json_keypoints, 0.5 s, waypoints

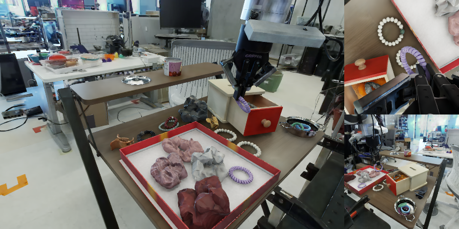R 546 1 155, 9 1 -100, 54 84 5, 8. Camera 278 428 336, 69 -55 -46, -61 -79 4
{"arm": {"points": [535.3, 0.4, 275.0, 538.0, -10.6, 154.7, 553.1, 12.8, 156.1]}}

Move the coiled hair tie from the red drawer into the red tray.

{"arm": {"points": [514.0, 72.2, 198.9, 518.9, 64.4, 78.8, 530.0, 81.3, 79.9]}}
